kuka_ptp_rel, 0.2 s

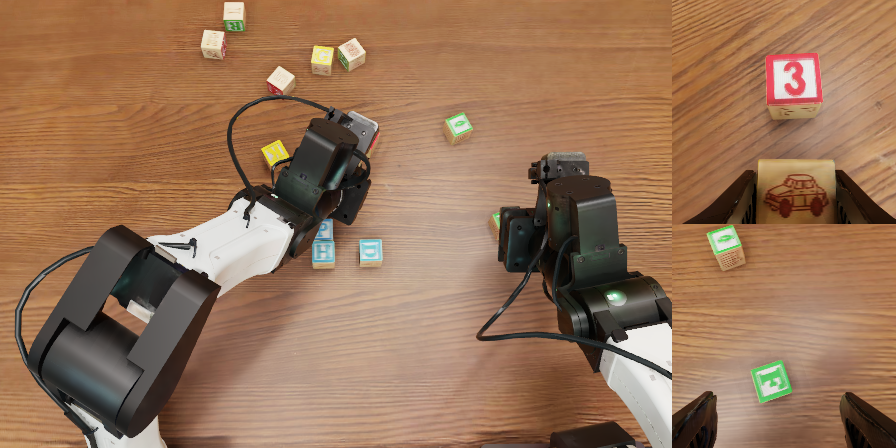R joints 10 62 34 -23 6 8, 297 -217 115, 64 0 -77, 1 -100 1, 61. L joints -33 110 56 5 -3 -3, 392 2 38, 57 -32 -75, -49 -87 0, 30. Camera 33 25 893, 31 -1 -95, -2 -100 0

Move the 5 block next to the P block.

R: GRIP(61.8)
L: PTP_REL {A1 -0.08, A2 0.92, A3 -0.29, A4 1.29, A5 -0.04, A6 -0.04}
L: GRIP(17.1)
